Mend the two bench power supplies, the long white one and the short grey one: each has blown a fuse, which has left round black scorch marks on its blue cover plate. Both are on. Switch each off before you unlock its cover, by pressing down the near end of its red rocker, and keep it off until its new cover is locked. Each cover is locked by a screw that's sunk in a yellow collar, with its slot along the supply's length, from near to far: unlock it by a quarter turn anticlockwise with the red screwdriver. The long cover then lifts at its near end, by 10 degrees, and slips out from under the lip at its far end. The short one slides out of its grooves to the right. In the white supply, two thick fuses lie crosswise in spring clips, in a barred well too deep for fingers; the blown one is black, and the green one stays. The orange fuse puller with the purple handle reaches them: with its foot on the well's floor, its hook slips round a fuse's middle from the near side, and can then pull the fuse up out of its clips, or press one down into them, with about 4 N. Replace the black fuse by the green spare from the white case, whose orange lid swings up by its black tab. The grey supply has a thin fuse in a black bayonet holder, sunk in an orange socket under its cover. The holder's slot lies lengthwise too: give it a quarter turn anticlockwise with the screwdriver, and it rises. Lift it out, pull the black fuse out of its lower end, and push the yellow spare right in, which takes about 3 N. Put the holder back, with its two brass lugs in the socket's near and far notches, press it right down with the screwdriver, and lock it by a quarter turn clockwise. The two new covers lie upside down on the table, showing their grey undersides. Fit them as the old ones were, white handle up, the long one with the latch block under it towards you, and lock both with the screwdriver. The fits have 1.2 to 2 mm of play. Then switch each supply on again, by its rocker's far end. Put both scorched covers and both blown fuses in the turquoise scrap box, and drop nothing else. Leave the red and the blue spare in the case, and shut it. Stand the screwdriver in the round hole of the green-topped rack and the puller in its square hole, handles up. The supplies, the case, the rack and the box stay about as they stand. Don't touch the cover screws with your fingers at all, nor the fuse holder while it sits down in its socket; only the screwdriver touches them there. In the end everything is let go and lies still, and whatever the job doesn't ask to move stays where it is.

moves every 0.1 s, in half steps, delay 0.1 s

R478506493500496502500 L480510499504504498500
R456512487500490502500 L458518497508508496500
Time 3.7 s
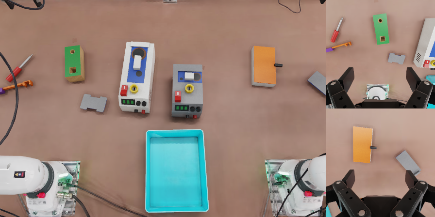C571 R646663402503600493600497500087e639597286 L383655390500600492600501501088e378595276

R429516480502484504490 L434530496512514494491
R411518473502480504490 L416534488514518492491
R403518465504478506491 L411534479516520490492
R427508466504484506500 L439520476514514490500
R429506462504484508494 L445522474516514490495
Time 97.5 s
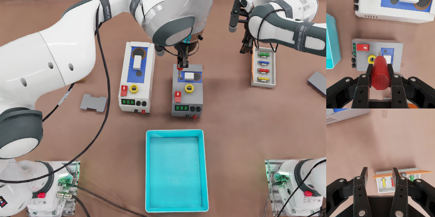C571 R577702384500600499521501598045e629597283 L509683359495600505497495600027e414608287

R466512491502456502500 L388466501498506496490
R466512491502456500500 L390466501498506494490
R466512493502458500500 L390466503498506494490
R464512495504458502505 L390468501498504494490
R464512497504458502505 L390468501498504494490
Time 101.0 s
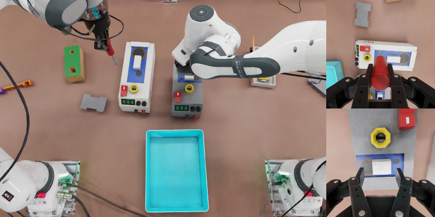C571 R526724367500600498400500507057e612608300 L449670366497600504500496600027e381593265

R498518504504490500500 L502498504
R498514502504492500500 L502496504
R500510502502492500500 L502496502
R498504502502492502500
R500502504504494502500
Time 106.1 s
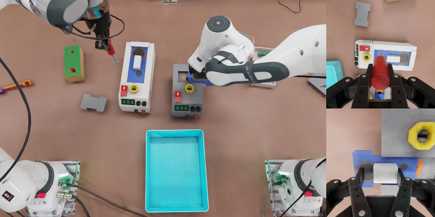C571 R542734368501600501400501502057e617606299 L449670366497600504499496600027e382593266

R520498493
R518498495
R514496494
R514496494
R514496494
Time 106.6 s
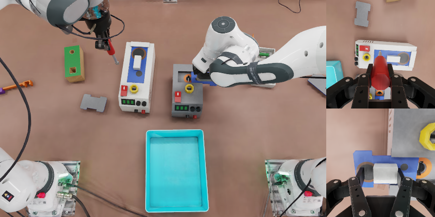C571 R546734368502600501400502502057e618605298 L449670366497600504499496600027e382593266

R512496494
R508498494
R504498494
R500498494
R498498494
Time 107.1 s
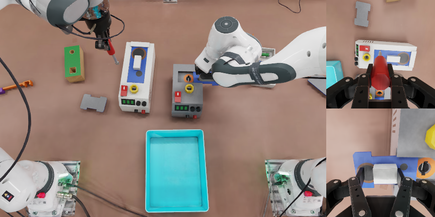C571 R548734368502600501400502502057e619604297 L449670366497600504499496600027e382593266

R498496494
R498496498
hold
hold
R498500498500500500460
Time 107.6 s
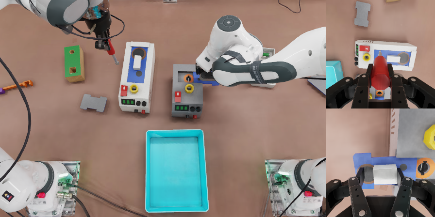C571 R548734367500600500400500503057e619604297 L449670366497600504499496600027e382593266

R498500498500498498460
R498502498500498498460
R500502498500500498460
R500502498500500498460
R500502498500500498460
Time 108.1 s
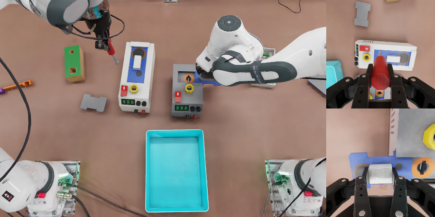C571 R547734367499600500400499503041e619604296 L449670366497600504499496600027e382593266

hold
hold
hold
hold
hold
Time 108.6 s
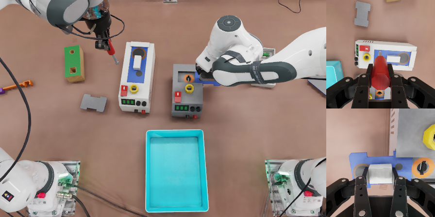C571 R548734367499600500400499503041e619604296 L449670366497600504499496600027e382593266

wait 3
R504502498
R506502498
R514502498
R520500499
R528500497 L512502500500508500490
R534500497 L524504501500516500490
R540500497 L550508501500532500490
R542500499 L570514504500546500490
R548500499 L586518511502554500490
R554500502 L596522517502556498490
R560490502 L599524521502558498490
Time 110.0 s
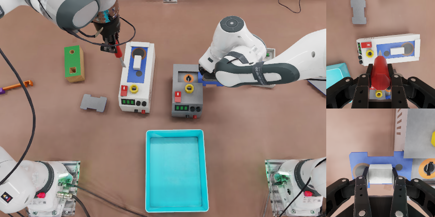C571 R552734366501600500400501504040e620602294 L460671364498600505523496597027e385594268

R562480502 L599524521502558498490
R550450499 L599522521502558498490
R534420497 L599522521502556498490
R518422499 L575516520502542498490
R495420482502498506490 L567514520502538498490
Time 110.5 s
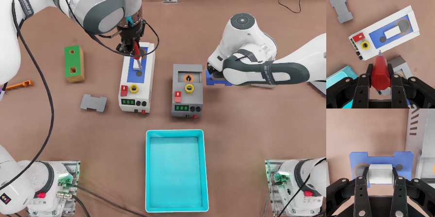C571 R560727366503600500400503504040e623599289 L475674364499600506553495585027e392596273

R475428463502498506490 L561514520502536498490
R461430449500498506490 L564512518502538496490
R452432441 L568514518504540496490
R448432438 L570516516504540498490
R446434438 L572518516504540498490
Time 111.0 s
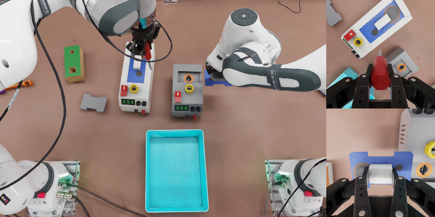C571 R554716357502600500400502501040e625596279 L484676364501600507570494572027e397597277

R457448455 L558514518502532498490
R457452453500502504490 L555514520504532498490
R455454449 L557514522504532498490
R448450440500502506490 L561514520504536498490
R455456453500504506490 L554514518504530500490
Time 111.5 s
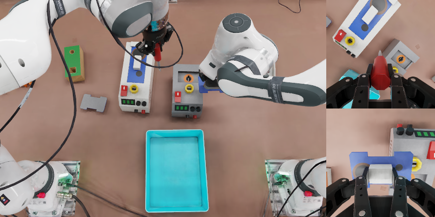C571 R546709346503600500400503499040e625595272 L493677364503600507582494557027e401600280

R453458449500504506490 L555516520504530500490
R452460443500504506490 L557516520506534500490
R446462432500504506490 L561516520506538500490
R456466447500504506490 L551514520506530500490
R456472443500504506490 L553514522506530498490
